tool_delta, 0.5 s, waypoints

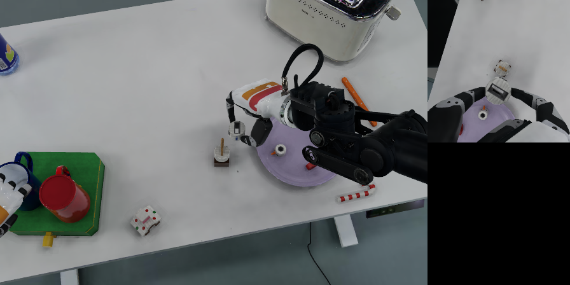R 45 801 346, -32 93 -20, -50 2 87, 30, tips -8 105 204, -9 159 209, -16 119 145, -37 124 145, -55 128 144. L -337 765 187, -3 97 25, 51 -20 83, 33, tips -16 117 185, -11 178 186, 1 134 131, 21 141 129, 39 150 128. Camera 948, 0 93 37, 100 0 0

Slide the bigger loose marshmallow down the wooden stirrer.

R519507506500500498470t500500500i500500500m500500500 L500500500500500500504t500501500i500500500
